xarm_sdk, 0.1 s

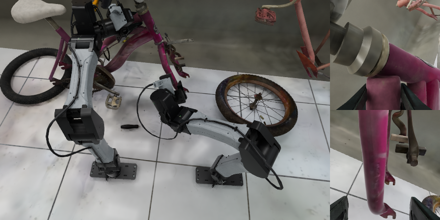R 312 -12 241, 96 -5 -27, 6 -92 39, 63. L 436 128 458, 61 -79 -11, -68 -44 -59, 33. Camera -188 -11 918, 49 3 -87, 6 -100 0
right.set_servo_cartesian([312.0, -11.5, 240.6, 124.1, -61.5, 56.2])
right.set_gripper_position(545)
left.set_servo_cartesian([436.5, 128.4, 457.7, -100.7, -53.2, -133.8])
left.set_gripper_position(286)

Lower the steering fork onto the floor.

right.set_servo_cartesian([312.0, -11.5, 240.8, 124.2, -61.6, 56.0])
right.set_gripper_position(534)
left.set_servo_cartesian([434.9, 127.3, 461.5, -99.8, -53.5, -135.3])
left.set_gripper_position(3)
